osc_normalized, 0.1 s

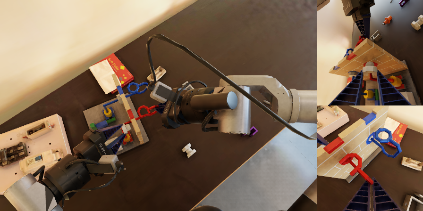R 419 -111 132, 49 49 -72, 72 -70 1, 7. L 391 12 140, 38 -86 -35, -70 -2 -72, 30. Camera 191 -20 810, 32 -14 -94, -39 -92 0

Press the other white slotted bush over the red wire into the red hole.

[0.000, 0.000, 0.000, 0.000, 0.000, 0.000, 1.00, 0.013, -0.011, -0.017, 0.001, 0.004, -0.002, 1.00]
